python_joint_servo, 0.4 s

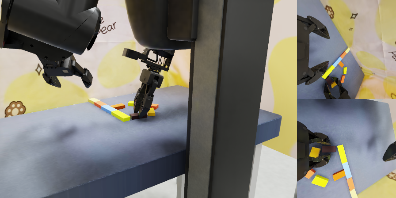R joints -40 -35 82 -128 -60 72 -22, 183 17 16, 6 37 -93, 99 -17 0, 41. L joints 45 22 13 -151 -1 51 -37, 281 214 118, 57 -42 -71, -60 -80 0, 92. Camera -566 442 332, 81 -51 -29, -53 -85 0
right.servo_j([-0.699, -0.606, 1.437, -2.235, -1.053, 1.260, -0.382])
right.gripper.move(0.041)
left.servo_j([0.788, 0.382, 0.233, -2.635, -0.023, 0.899, -0.649])
left.gripper.move(0.092)

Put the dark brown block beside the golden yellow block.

right.servo_j([-0.706, -0.607, 1.439, -2.235, -1.055, 1.256, -0.381])
